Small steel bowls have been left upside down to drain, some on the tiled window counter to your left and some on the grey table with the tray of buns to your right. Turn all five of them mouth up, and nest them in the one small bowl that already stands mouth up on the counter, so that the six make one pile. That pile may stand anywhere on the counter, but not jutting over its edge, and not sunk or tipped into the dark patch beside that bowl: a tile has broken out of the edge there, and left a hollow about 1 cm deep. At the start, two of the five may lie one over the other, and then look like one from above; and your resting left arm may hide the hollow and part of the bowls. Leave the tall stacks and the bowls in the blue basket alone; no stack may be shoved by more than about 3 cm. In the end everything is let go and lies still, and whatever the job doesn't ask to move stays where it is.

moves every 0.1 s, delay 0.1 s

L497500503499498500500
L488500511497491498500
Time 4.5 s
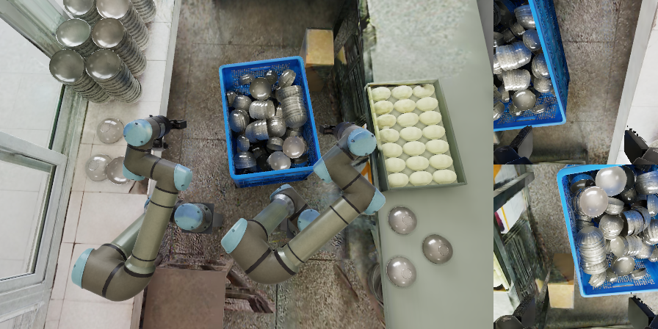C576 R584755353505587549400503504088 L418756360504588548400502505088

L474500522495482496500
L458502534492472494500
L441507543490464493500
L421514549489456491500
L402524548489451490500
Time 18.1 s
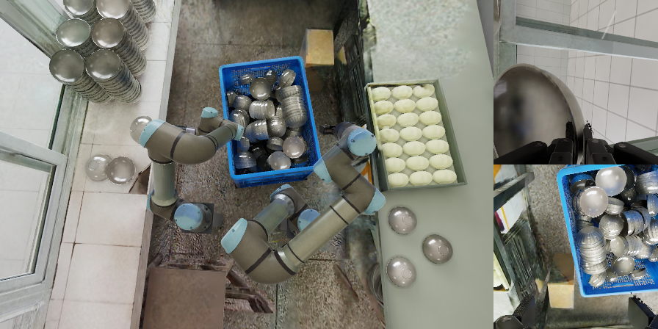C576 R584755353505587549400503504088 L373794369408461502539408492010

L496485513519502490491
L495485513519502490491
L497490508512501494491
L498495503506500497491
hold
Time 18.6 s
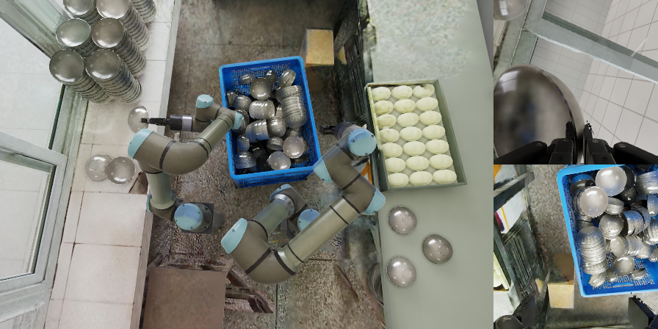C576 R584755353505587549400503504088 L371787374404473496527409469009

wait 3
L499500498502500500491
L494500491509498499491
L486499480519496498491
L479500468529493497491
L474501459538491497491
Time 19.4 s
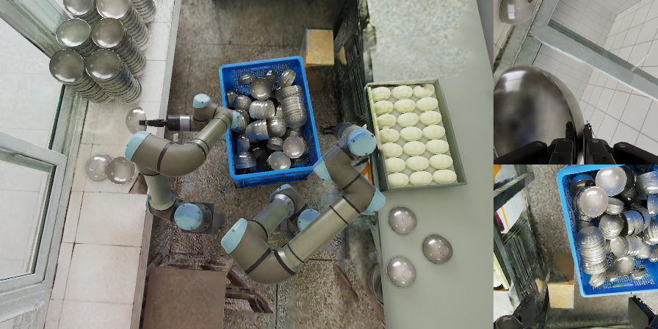C576 R584755353505587549400503504088 L367787368404477487526416453009

L473505451546488497491
L472508446553485499491
L474513444558481501491
L477517445562478503491
L481520448564475504491
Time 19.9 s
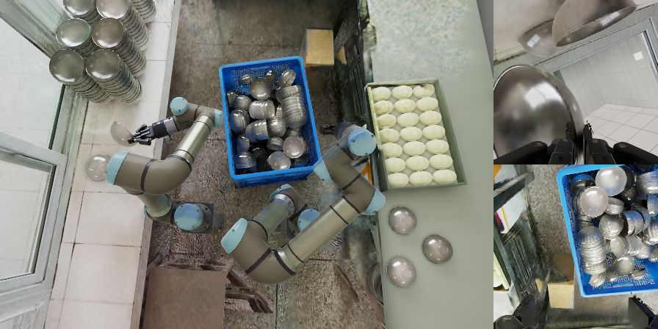C576 R584755353505587549400503504088 L357790347410499457541467415009

L485522453564472506491
L489523461563469507491
L492522469561467508491
L494519478559467509491
L495515486554467508491
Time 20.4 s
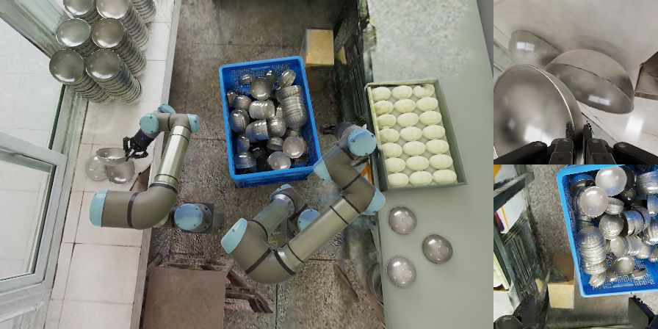C576 R584755353505587549400503504088 L351800329432545441573548452009

L496510492550468507491
L497505497544471505491
L497501500538474505491
L497499502530478504491
L497498502522483502491
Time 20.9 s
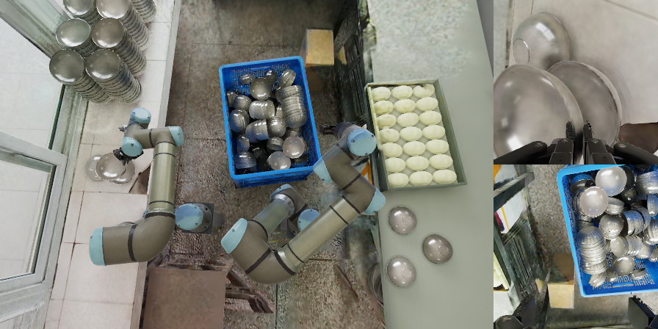C576 R584755353505587549400503504088 L350803326450576459571563531009

L498498501514490501491
L499500500506496501491
hold
hold
hold
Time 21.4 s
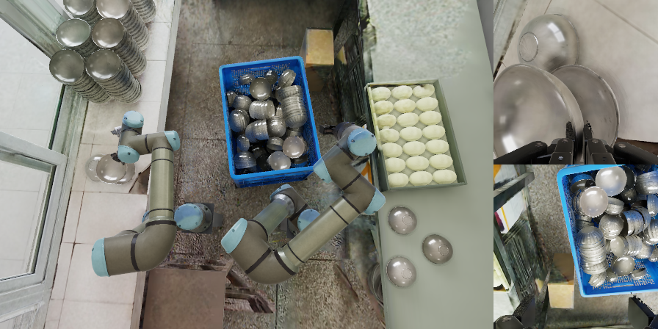C576 R584755353505587549400503504088 L349802327453582466565558549009

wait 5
L501511502
L503531505500499499491
L504539506500498499491
L503526503
L502508501
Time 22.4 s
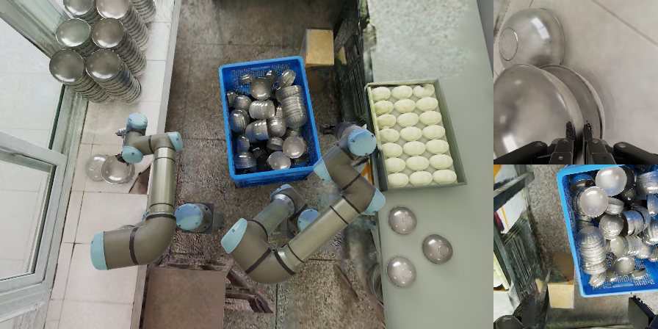C576 R584755353505587549400503504088 L350813328454582465565558550009

hold
hold
hold
L501498501500500500536
L502496502500500500536
L504491503500500500536
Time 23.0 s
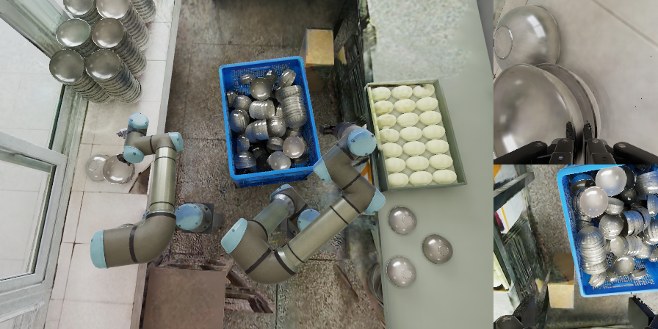C576 R584755353505587549400503504088 L350813328454582465565558550015

L505487504500500500524
L507480506500500500511
L508475507
L508461508500500500540
L508451507500500500540
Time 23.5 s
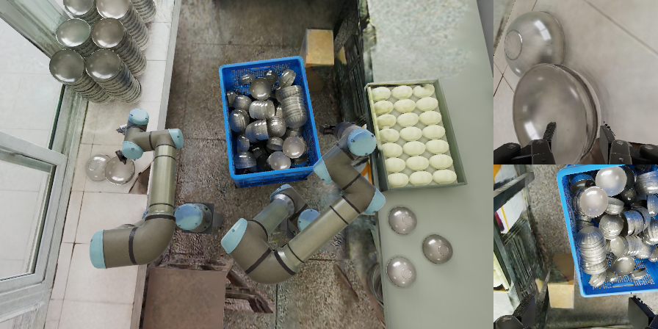C576 R584755353505587549400503504088 L353805330454582464565558550046

L505463505501500500540
L503484502501500500528
L500500500500500500516
hold
hold
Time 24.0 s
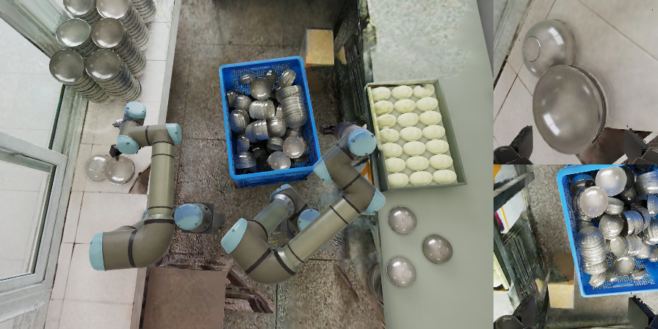C576 R584755353505587549400503504088 L355795331454582465565558550087

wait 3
L498500500500501498500
L496502499499502496500
L493503498498502493500
L491505497497503492500
L488505496497504490500
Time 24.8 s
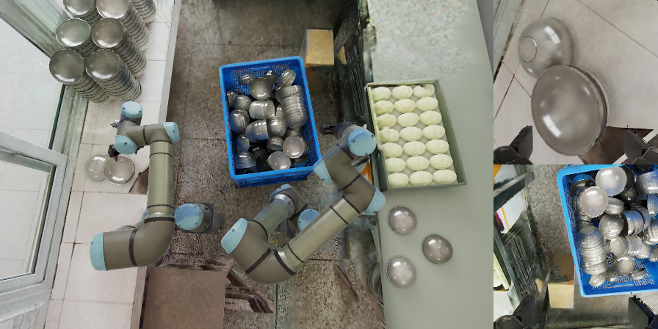C576 R584755353505587549400503504088 L353795331458583464569555547087

L486506495498505488500
L483506495498506487500
L481507495499507486500
L479508495500508486500
L476508494501509485500
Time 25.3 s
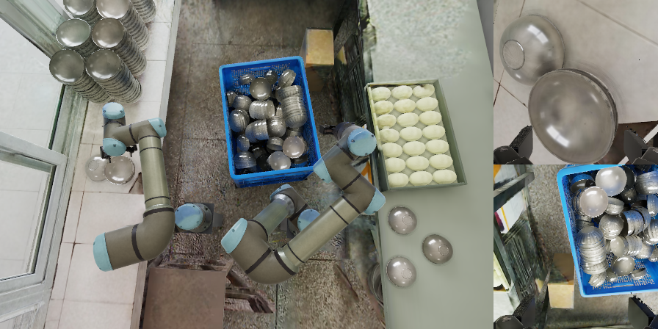C576 R584755353505587549400503504088 L346798329471589465582542539087

L474508493502510485500
L472507492503511485500
L470507490504512486500
L469507489505512487500
L467507488506513489500
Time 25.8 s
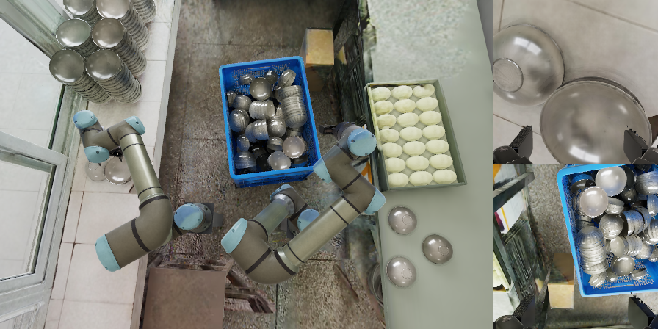C576 R584755353505587549400503504088 L334801325487595472595520525087

L466506488507513490500
L465505486508513491500
L466504485508513492500
L466504483508512494500
L468504483508512495500
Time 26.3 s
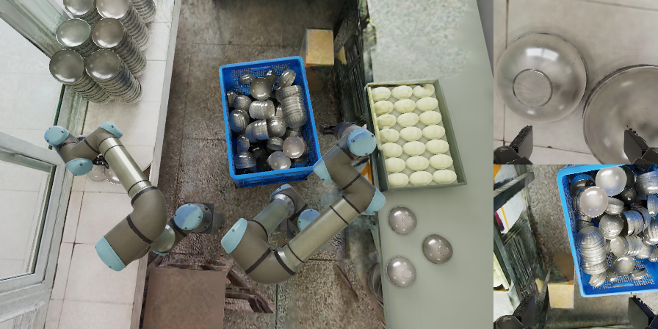C576 R584755353505587549400503504088 L319804319497599484600504507087

L469503483508511496500
L472502484508511497500
L475502485507509499500
L479502486506508499500
L483501488504506500500
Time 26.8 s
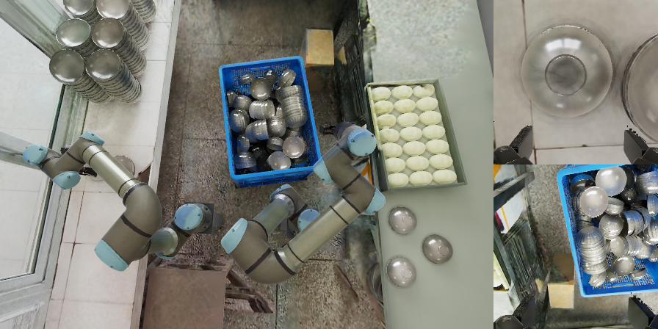C576 R584755353505587549400503504088 L306805311500600496600499490087

L486500491503505500500
L492500494502503500500
L496500498
hold
hold
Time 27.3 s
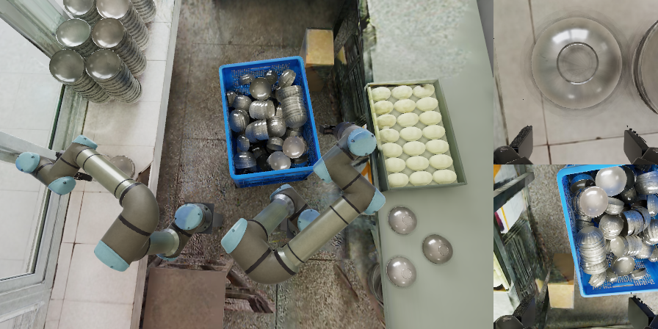C576 R584755353505587549400503504088 L302805308501600500599499484087

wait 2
L499516500
L498549501
L500578499
L502573497
L503540497
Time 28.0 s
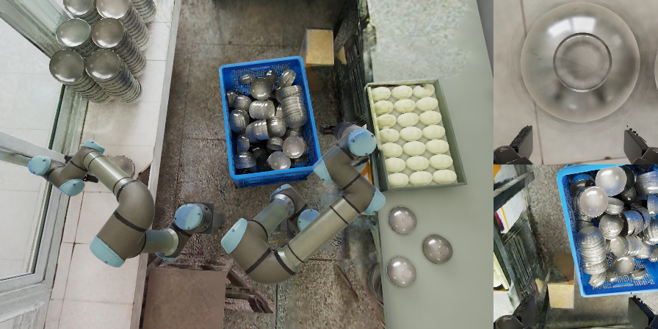C576 R584755353505587549400503504088 L301823308500600500599500484087

L501511499
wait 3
L500500506
L501500512500502500500
L501500517500504500500
L501501516500504500500
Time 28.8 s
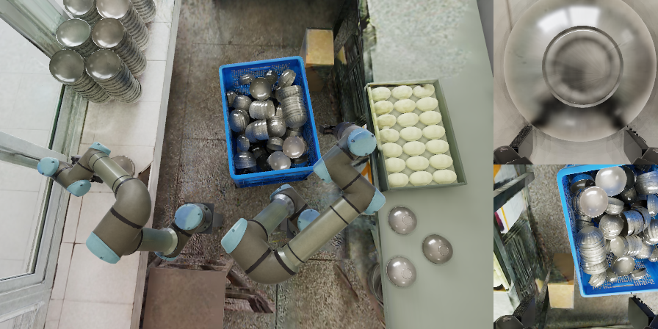C576 R584755353505587549400503504088 L302829311500600500598500482087

L500501516500506500500
L499501516500509500500
L499500517500511500500
L499500517500511500500
L500500517500511500500
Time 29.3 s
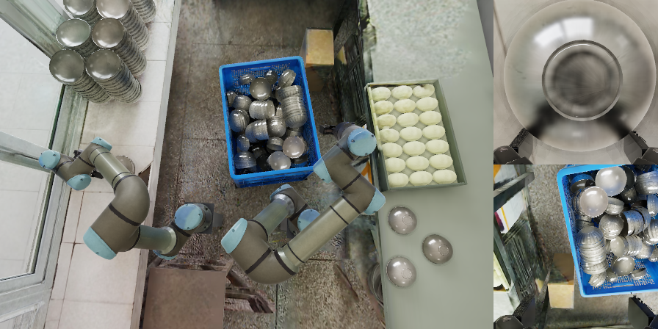C576 R584755353505587549400503504088 L302829318500600500595500470087

L500500517500512500500
L501501517500512500500
L501501516500511500500
L502501516500511500500
L502500517500511500500
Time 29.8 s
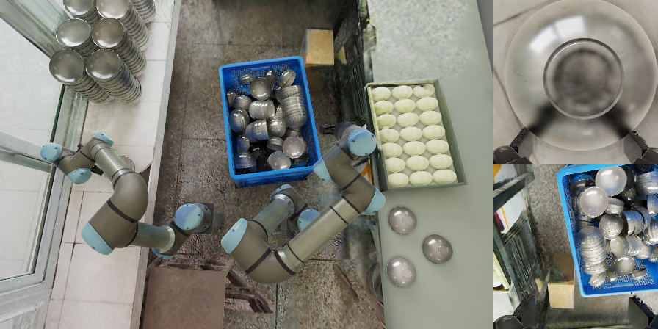C576 R584755353505587549400503504088 L302829325500600500589500455087

L503500517500512500500
L503500516500511500500
L504501515500511500500
L505501516500511500500
L506501516500512500500
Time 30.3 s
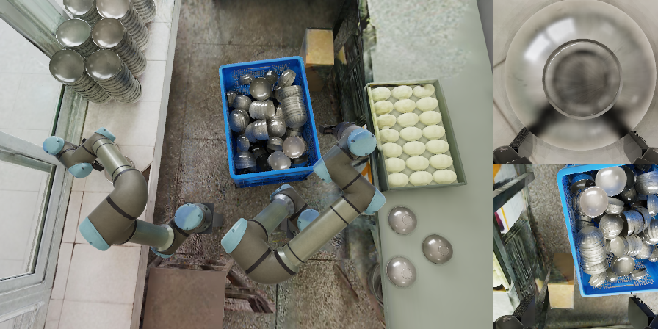C576 R584755353505587549400503504088 L303829332500600500580500440087

L506500516500511500500
L506500515500511500500
L507500515500511500500
L508501515500511500500
L508501515500510500500
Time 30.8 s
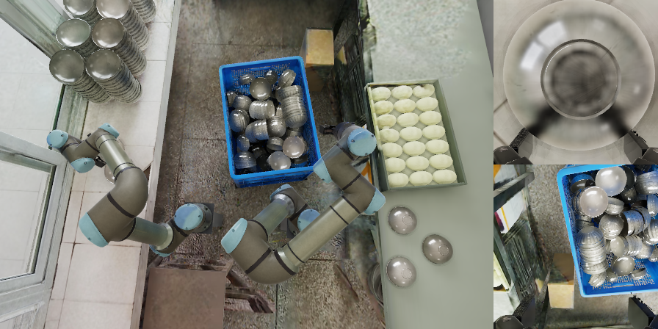C576 R584755353505587549400503504088 L306829339500600500569500427087

L509500514500510500500
L509500514500510500500
L510500514500510500500
L511500513500509500500
L512500512500509500500
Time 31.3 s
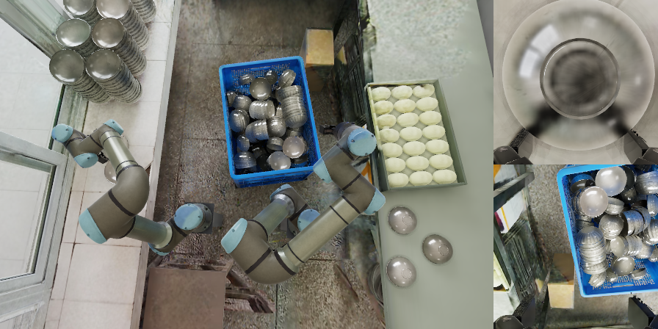C576 R584755353505587549400503504088 L310829345500600500557500418087

L512500511500509500500
L512500511500509500500
L512500512500508500500
L513500511500508500500
L513500510500507500500
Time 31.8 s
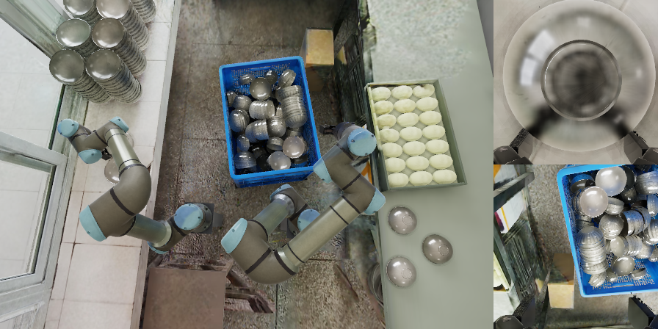C576 R584755353505587549400503504088 L315829350500600500545500411087

L514500509500508500500
L514500510500507500500
L514500510500507500500
L514500509500506500500
L515499508500507500500
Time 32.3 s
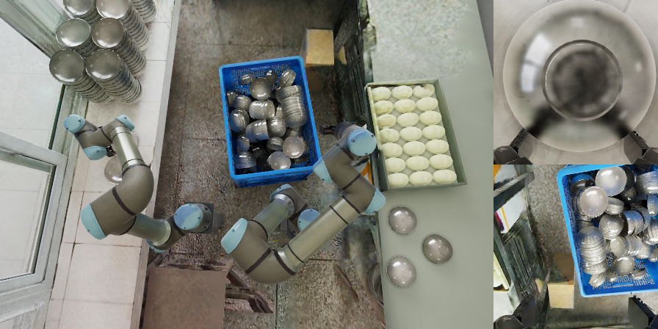C576 R584755353505587549400503504088 L321829355500600500535499406087

L515499508500507500500
L515500508501507500500
L515501507500506500500
L516500507500506500500
L515499507500505500500
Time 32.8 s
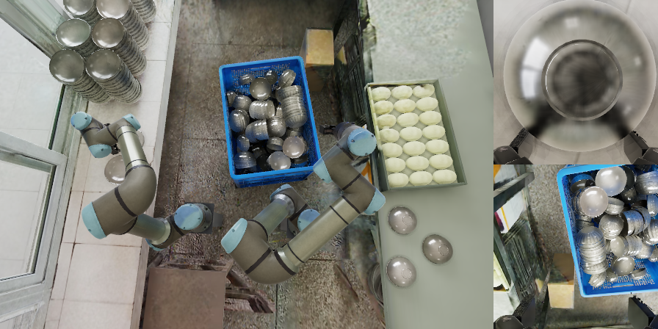C576 R584755353505587549400503504088 L328829359500600500525500403087

L516500505500505500500
L516500505500505500500
L516500505500506501500
L515500505500506501500
L516500505500506500500
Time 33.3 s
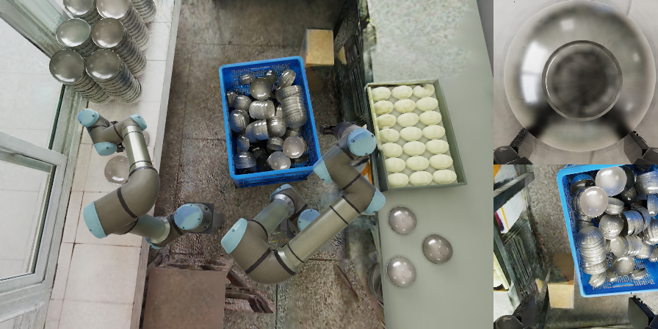C576 R584755353505587549400503504088 L335829361500600500517500401087

L516500505500505500500
L517500504500505500500
L516500504500505500500
L516500504500506500500
L516500504500506500500
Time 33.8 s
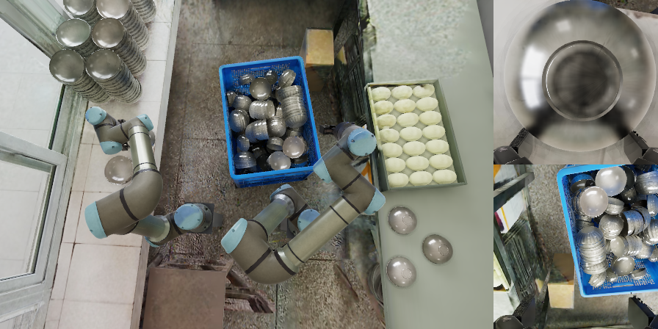C576 R584755353505587549400503504088 L341829363500600500510500400087

L517500503500506500500
L516500503501506500500
L516500504501507500500
L517500504500509500500
L517500505500510500500
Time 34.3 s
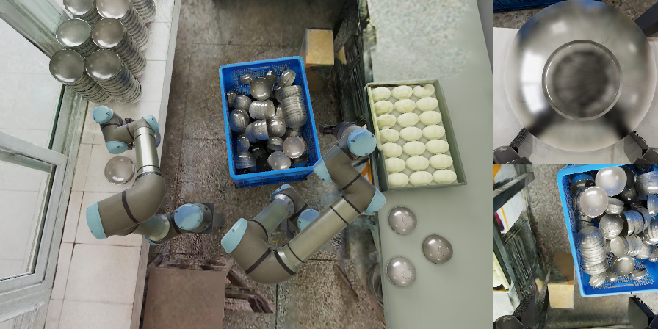C576 R584755353505587549400503504088 L349829365500600500498500400088

L515500503500509500500
L507478503500505500500
L500456503
L504446512494501505473
L512454520489501509473
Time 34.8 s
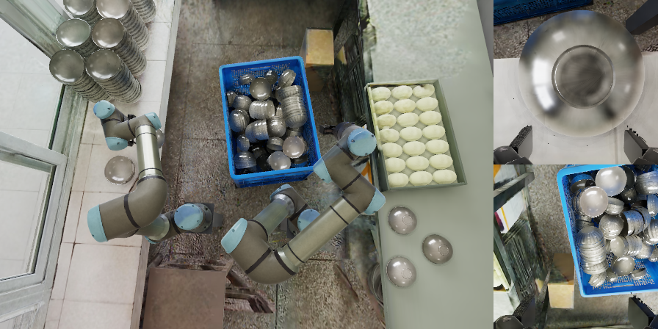C576 R584755353505587549400503504088 L353820367500600499490499400087

L521459529486502513474
L523460530486503514491
L526459530487504516500
L528457529488505517500
L529455528491505517500
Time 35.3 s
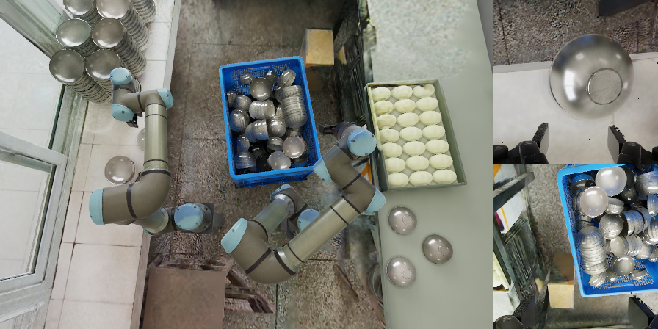C576 R584755353505587549400503504088 L362801379479596479489477403060

L529454527493506517500
L529454526495506517500
L529453525495507518500
L519471515497505511500
L509488507499502505500
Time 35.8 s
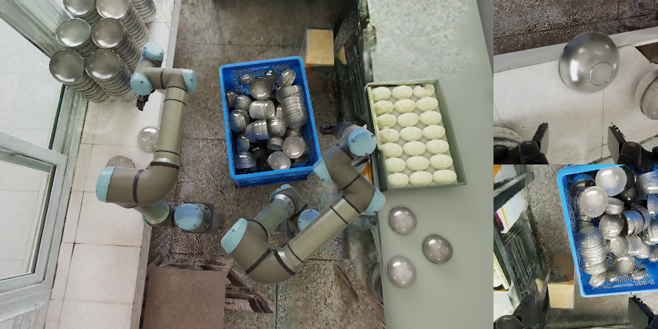C576 R584755353505587549400503504088 L375780391453584473488464408060

hold
hold
hold
hold
L503514497495501502500
L513549487482503510500
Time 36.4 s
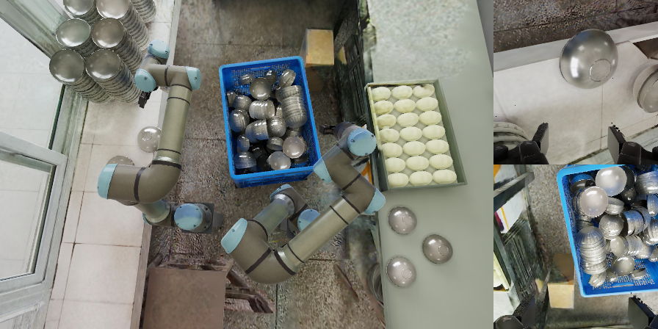C576 R584755353505587549400503504088 L376779391451583473488463408060

L524591470464507521500
L530614453450513534500
L527607441443522544500
L521583442442532550500
L516554454445539549500
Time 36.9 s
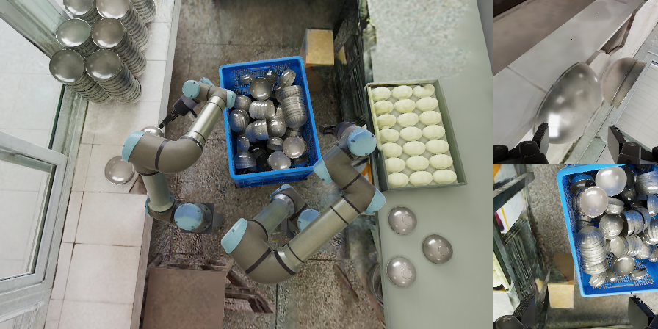C576 R584755353505587549400503504088 L387821371413514452508409459060

L513532471452540543500
L512516486462535533500
L509508495475524520500
L505503499488511509500
L502501500497502502500
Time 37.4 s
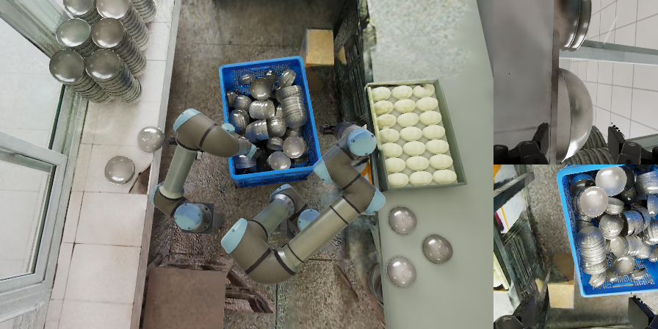C576 R584755353505587549400503504088 L391830364409459503541409497060

hold
hold
hold
hold
L493495500
L487490501
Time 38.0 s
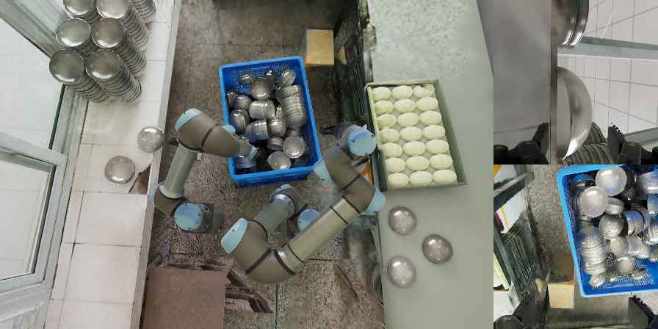C576 R584755353505587549400503504088 L391830364409458504542409498060

L482486501
L482486501
L482486501
L482486501
L486489501
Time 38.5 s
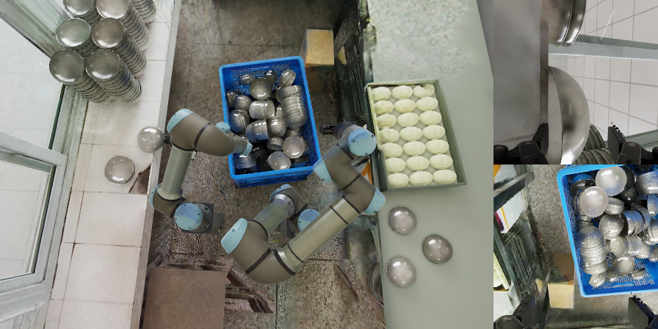C576 R584755353505587549400503504088 L384824364409458504542409498060

L489492500
L495496500500501500460
L497497500500501500460
L500498500500500500460
L500499501500500500460
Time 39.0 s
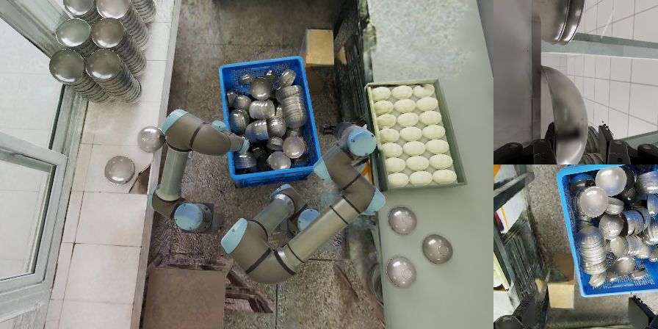C576 R584755353505587549400503504088 L380822364409458504542409498035

L500500500500500500473
L500500500500500500476
L500501500500500500476
L499492500500500500476
L499484501
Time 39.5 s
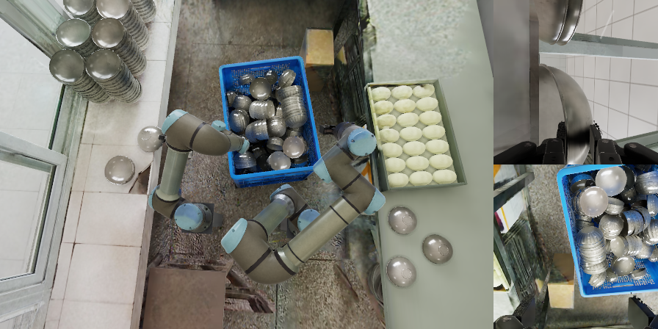C576 R584755353505587549400503504088 L380821364410458504542409498024

L497476501
L496476501500500500478
L494476500500500500481
L493477500500500500483
L491477500500501500485
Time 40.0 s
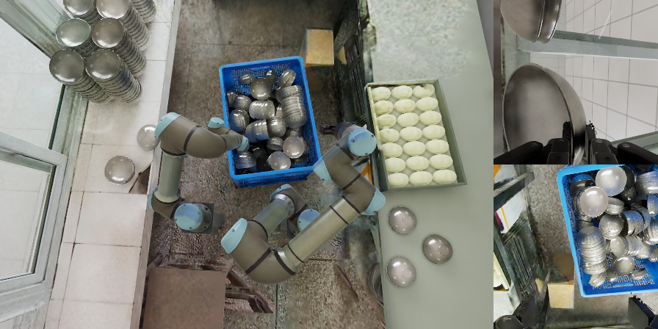C576 R584755353505587549400503504088 L378810364410457504543410498013

L490478501500501500487
L488478501500500500489
L488479501500500500491
L491469503504500497491
L495459505507501495491
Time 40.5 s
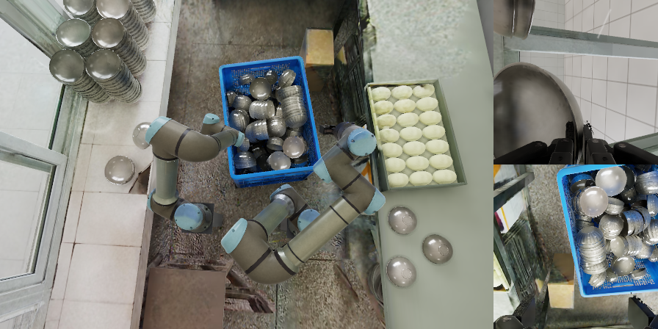C576 R584755353505587549400503504088 L374800365409458504542409497010

L497463509513501491491
L496476511516501490491
L496485513519501489491
L496484513518501489491
L497481514518502489491
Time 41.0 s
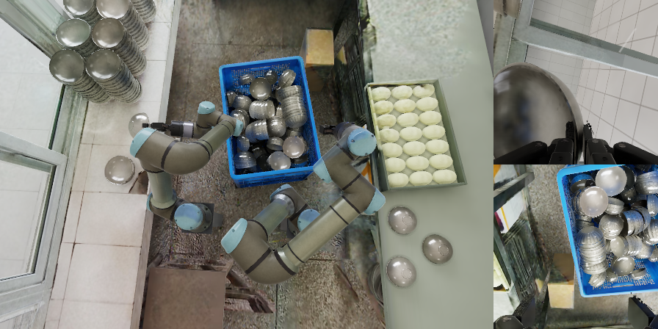C576 R584755353505587549400503504088 L372789369405470497530407477009

L497480514518502490491
L498486509512501494491
L499494504506500497491
hold
hold
